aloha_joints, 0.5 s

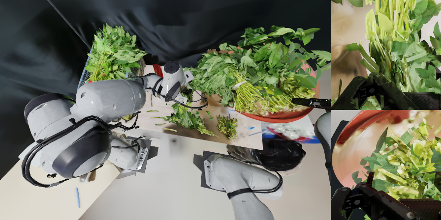R joints -8 -53 -25 -152 -10 130 -28, 350 -510 409, 50 -3 -86, -1 100 -4, 88. L joints -19 -3 -15 -143 -11 152 -16, 425 11 176, 13 -17 -98, 18 97 -14, 63. Camera 64 -1 917, 29 14 -95, 18 -98 -9
[-0.328, -0.061, -0.262, -2.500, -0.197, 2.645, -0.285, 0.72, -0.145, -0.929, -0.441, -2.646, -0.180, 2.260, -0.486, 1.00]

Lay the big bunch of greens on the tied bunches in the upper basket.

[-0.312, -0.319, -0.211, -2.446, -0.204, 2.378, -0.247, 0.26, -0.145, -0.929, -0.441, -2.646, -0.180, 2.260, -0.486, 1.00]
